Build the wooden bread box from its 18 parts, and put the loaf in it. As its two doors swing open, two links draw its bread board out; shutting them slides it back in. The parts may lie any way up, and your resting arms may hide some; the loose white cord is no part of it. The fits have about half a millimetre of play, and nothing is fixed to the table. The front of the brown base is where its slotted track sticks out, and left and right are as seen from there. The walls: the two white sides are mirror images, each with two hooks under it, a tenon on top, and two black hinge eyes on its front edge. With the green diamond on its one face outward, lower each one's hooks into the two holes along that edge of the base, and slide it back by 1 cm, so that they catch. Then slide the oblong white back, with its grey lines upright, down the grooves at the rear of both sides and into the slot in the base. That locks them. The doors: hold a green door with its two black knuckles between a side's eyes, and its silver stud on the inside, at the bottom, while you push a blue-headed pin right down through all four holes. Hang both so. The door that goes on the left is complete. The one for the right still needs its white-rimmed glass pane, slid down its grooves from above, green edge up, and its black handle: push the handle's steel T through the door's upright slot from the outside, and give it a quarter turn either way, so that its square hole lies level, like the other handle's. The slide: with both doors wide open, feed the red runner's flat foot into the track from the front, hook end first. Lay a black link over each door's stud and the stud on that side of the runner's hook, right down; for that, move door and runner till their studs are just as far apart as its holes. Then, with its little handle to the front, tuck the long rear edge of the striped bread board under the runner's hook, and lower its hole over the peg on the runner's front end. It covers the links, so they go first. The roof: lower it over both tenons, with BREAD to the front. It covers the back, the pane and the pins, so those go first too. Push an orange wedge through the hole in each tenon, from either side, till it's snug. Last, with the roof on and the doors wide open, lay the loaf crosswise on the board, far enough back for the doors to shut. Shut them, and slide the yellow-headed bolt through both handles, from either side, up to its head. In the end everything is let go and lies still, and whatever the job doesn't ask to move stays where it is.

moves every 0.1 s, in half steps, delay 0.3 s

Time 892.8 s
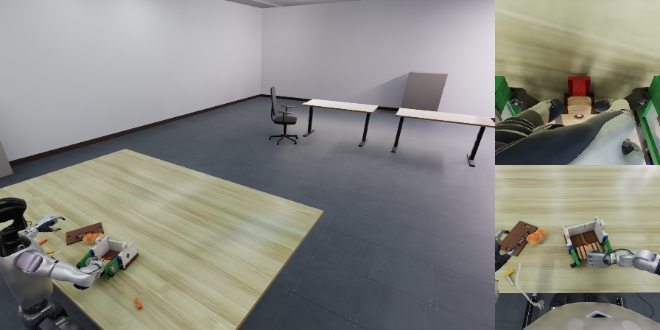C524 R311768511514586549404500527029e341715451 L250725549561561551521425563042e195711484

R494464487
R488448481499500503500
R484446482500500504500
R473450498505506518513
R464452514508514531513
R464454525510520538508
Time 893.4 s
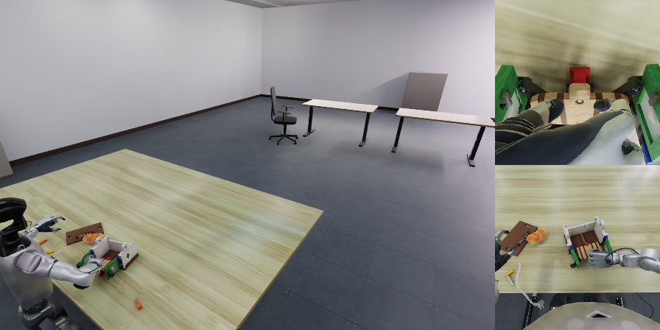C524 R311762509514586549404500528029e343712449 L250725549561561551521425563042e195711484

R470452527510522538500
R480452527512522537500
R485450524512524537500
R494452520509524537500
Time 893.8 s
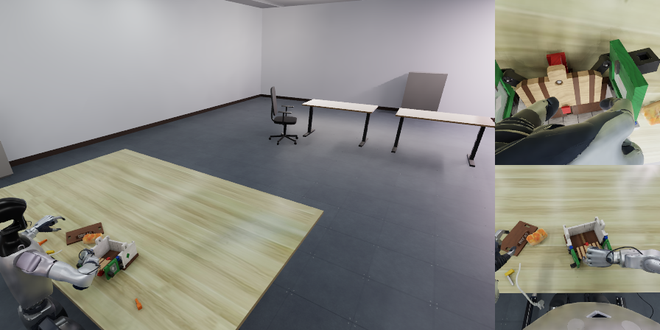C524 R305753511504585553408483535040e343712447 L250725549561561551521425563042e195711484

R499450520509524537500
R506452517509526537500
R512454516509528537500
R519454511508528535500
